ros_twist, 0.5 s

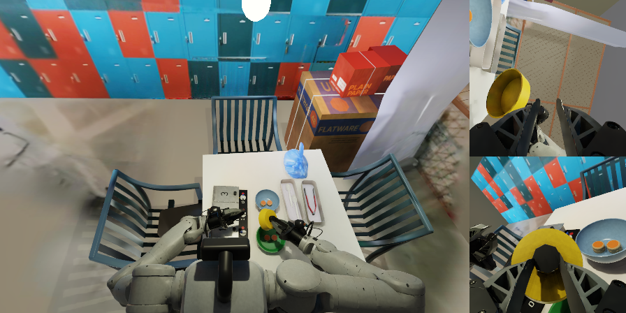R 337 -221 170, 70 66 -28, 48 -72 -50, 32. L 362 -72 202, 25 -96 16, 19 21 96, 24. Camera -123 -10 1219, 62 -2 -78, -1 -100 2

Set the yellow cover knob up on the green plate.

right_twist: {linear: {x: -0.034, y: -0.007, z: -0.069}, angular: {x: -0.66, y: 0.27, z: 0.00}}
right_gripper: {position: 0.000}
left_twist: {linear: {x: 0.000, y: 0.000, z: -0.001}, angular: {x: 0.00, y: 0.00, z: 0.00}}
left_gripper: {position: 0.025}
